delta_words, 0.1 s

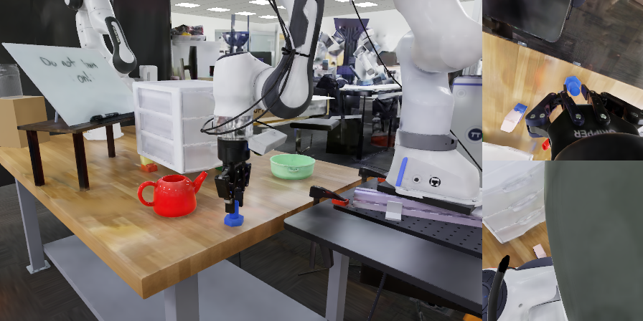R -15 321 760, 0 100 0, -44 0 -90, 40. Camera 367, 0 27 96, 100 0 0

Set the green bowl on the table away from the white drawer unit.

R right 3 up 24 away 4 close 4
